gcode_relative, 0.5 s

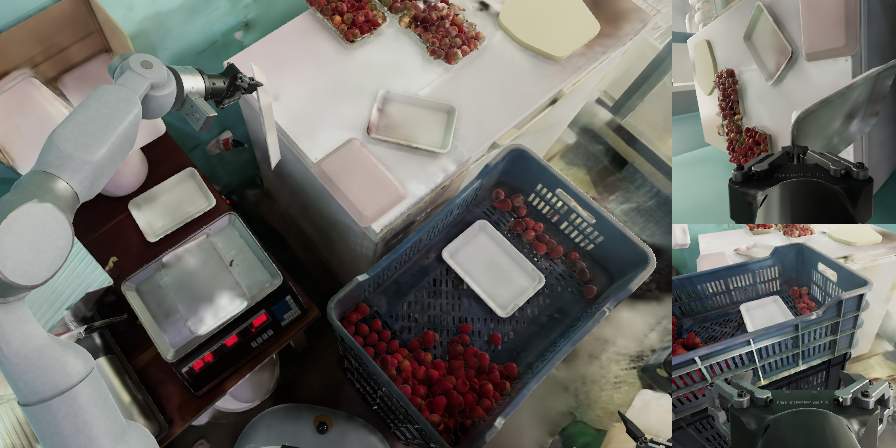R 294 -578 332, 68 40 -61, 49 -87 -2, 102. L 760 246 420, 62 -40 -68, -48 48 -73, 4. Camera 156 -39 1283, 36 7 -93, 20 -98 0

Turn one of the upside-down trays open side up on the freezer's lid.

T2 G91 G1 X-3.3 Y3.6 Z0.4 A22.8 B-7.4 C-26.5 S0.8
